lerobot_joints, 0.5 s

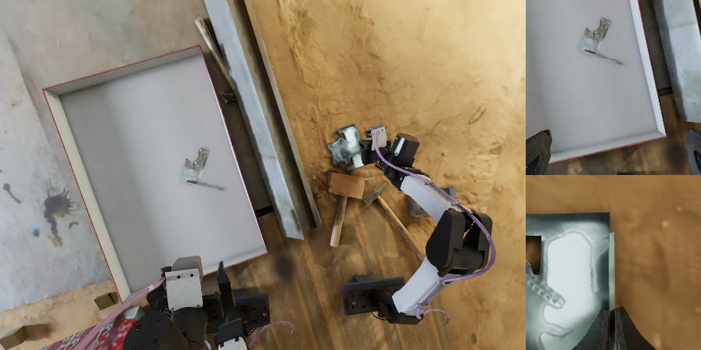R joints -11 147 81 3 -15 -19, 507 -283 -7, 49 17 -85, 23 -97 -7, 4. L joints 14 74 89 -80 7 10, 269 276 412, 44 -2 -90, 2 -100 3, 90. Camera 475 166 904, -6 -7 -100, -9 -99 8
{"right_j1.pos": -11.0, "right_j2.pos": 146.6, "right_j3.pos": 81.3, "right_j4.pos": 3.2, "right_j5.pos": -15.4, "right_j6.pos": -19.4, "right_grip.pos": 5, "left_j1.pos": 13.6, "left_j2.pos": 74.3, "left_j3.pos": 89.5, "left_j4.pos": -79.8, "left_j5.pos": 7.0, "left_j6.pos": 10.3, "left_grip.pos": 100}

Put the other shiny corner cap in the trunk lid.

{"right_j1.pos": -9.3, "right_j2.pos": 132.5, "right_j3.pos": 77.1, "right_j4.pos": -7.7, "right_j5.pos": -13.8, "right_j6.pos": -18.2, "right_grip.pos": 0, "left_j1.pos": 13.6, "left_j2.pos": 74.3, "left_j3.pos": 89.5, "left_j4.pos": -79.8, "left_j5.pos": 7.0, "left_j6.pos": 10.3, "left_grip.pos": 100}
